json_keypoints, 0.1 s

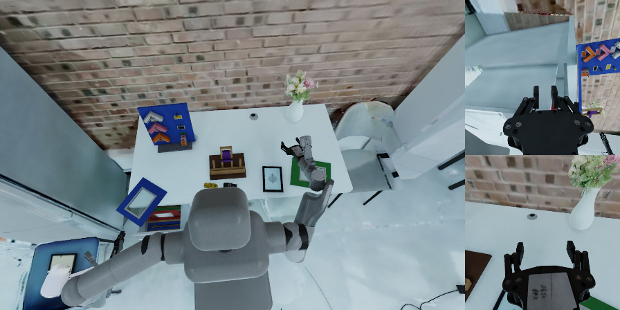R 465 -343 220, 94 21 -28, 22 -98 1, 70. L 143 538 -52, 96 -10 -26, 24 -19 95, 20. Camera -121 -28 1220, 47 -2 -88, -7 -100 -1
{"right": {"points": [352.4, -367.9, 253.8, 454.9, -299.0, 219.5, 474.7, -386.6, 220.4]}, "left": {"points": [27.2, 549.7, -20.9, 147.3, 534.1, -32.7, 137.9, 541.8, -70.9]}}

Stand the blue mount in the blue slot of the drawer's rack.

{"left": {"points": [57.1, 546.4, -8.2, 178.0, 533.7, -3.5, 173.2, 537.0, -43.5]}}
